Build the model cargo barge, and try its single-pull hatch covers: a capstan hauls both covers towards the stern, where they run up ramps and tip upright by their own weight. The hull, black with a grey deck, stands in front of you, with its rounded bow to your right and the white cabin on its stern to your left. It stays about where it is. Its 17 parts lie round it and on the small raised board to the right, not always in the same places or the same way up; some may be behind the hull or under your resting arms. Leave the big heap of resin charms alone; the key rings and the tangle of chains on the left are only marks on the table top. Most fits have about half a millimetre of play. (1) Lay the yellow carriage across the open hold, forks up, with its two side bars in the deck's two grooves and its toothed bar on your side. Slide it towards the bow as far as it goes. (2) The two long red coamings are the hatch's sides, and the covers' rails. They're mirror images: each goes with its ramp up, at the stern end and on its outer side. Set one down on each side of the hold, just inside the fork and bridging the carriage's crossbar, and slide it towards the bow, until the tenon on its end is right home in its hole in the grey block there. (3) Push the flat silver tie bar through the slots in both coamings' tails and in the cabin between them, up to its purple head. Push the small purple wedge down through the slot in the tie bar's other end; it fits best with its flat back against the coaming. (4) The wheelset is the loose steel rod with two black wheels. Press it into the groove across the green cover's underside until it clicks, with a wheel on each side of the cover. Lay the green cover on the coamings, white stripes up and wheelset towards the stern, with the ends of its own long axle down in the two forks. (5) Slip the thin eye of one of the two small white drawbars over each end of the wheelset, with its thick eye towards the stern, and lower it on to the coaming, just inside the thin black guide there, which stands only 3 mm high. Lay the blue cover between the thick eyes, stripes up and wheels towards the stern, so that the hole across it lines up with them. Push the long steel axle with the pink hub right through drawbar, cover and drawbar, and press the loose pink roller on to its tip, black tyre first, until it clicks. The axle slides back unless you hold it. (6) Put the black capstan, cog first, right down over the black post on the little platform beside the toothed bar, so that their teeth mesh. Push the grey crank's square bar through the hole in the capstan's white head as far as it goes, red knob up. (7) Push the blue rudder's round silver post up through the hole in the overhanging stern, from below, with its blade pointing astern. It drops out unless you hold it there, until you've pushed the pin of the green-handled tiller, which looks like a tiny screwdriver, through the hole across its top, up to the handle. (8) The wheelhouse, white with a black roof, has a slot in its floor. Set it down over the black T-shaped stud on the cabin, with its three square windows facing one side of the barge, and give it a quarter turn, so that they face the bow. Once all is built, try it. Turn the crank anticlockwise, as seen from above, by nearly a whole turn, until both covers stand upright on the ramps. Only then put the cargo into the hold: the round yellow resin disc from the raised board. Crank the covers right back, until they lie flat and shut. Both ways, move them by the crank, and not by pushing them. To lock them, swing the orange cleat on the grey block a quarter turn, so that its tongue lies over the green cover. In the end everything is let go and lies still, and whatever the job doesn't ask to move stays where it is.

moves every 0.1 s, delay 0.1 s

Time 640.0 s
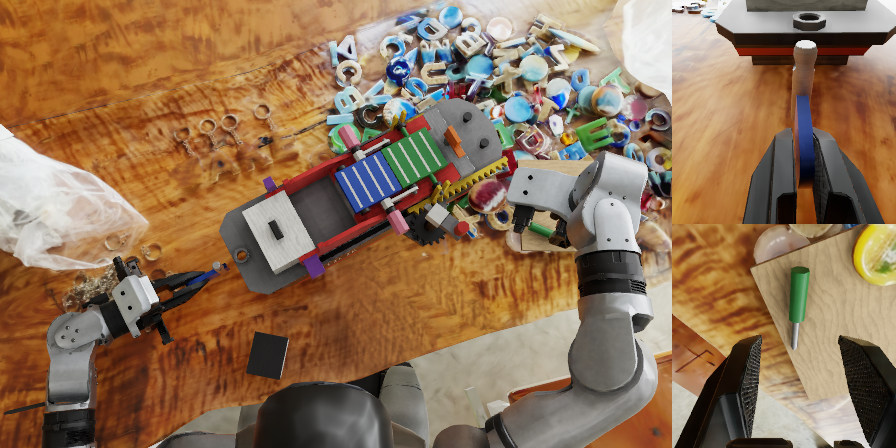C576 R578695295504600497535501594042e568642251 L458703280584529546548502412007e426688213

L503502496
L502502496
L502501496
L502501496
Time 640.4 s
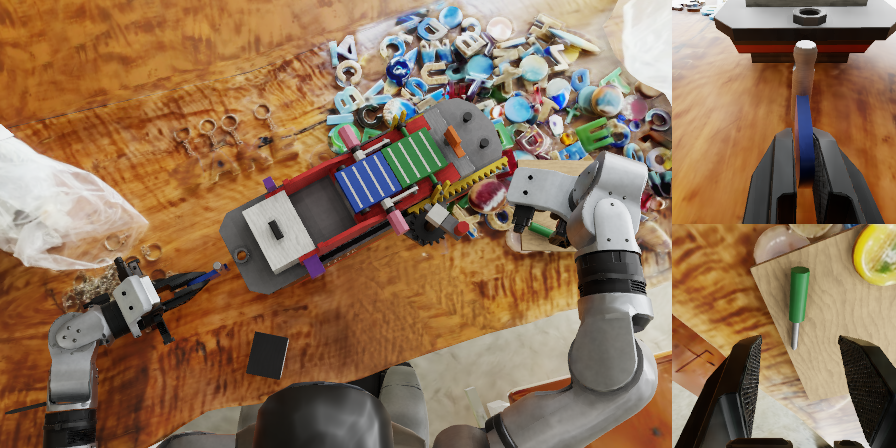C576 R578695295504600497535501594042e568642251 L458704280584529547548502412007e426688212

L503501496
L503501496
L503501496
L503501496
L503501496
L502500496
L502499497
L501499498
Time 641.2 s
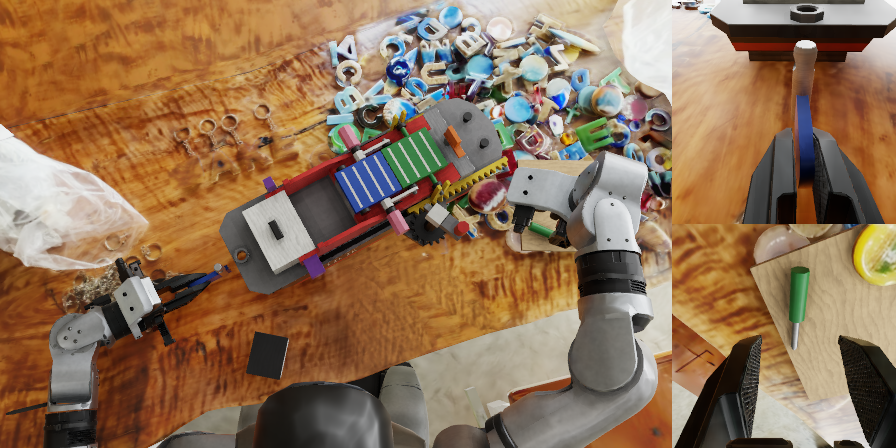C576 R578695295504600497535501594042e568642251 L459704279584528546548501412007e426688212

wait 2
L503502500
L505503501
L506504502
L506505502
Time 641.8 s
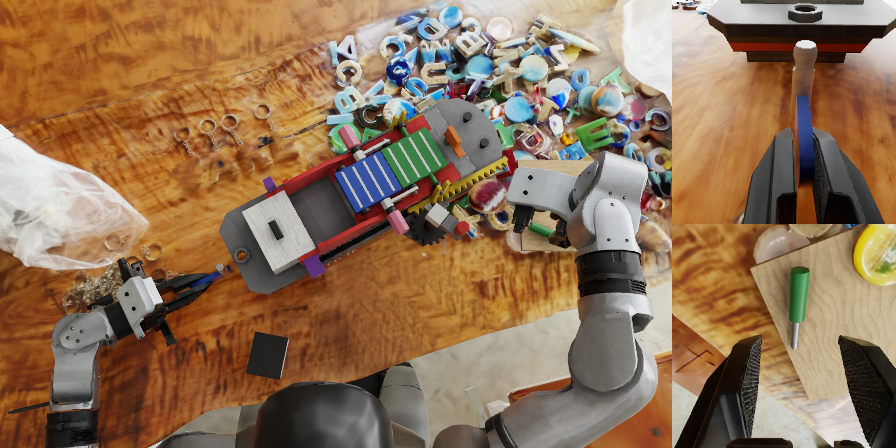C576 R578695295504600497535501594042e568642251 L460705280584528546547500412007e426689213

L505505502
L505505502499500501494
L504504501
L503503500
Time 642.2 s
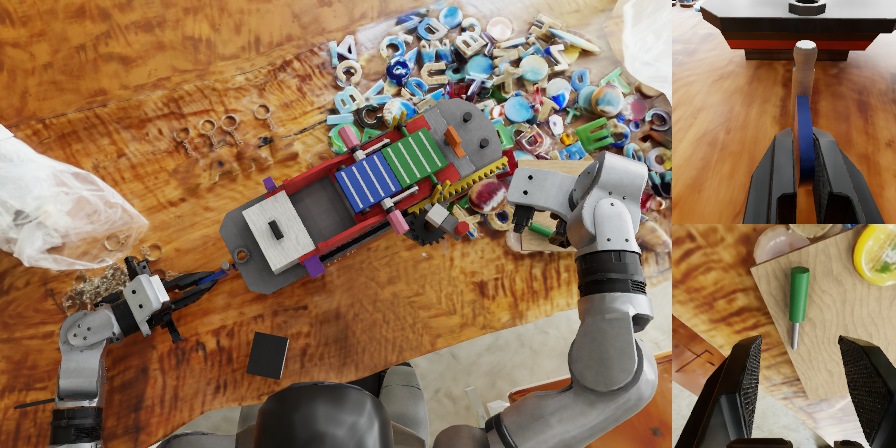C576 R578695295504600497535501594042e568642251 L461706280584529546548500412007e427689213

L502501500
hold
hold
hold
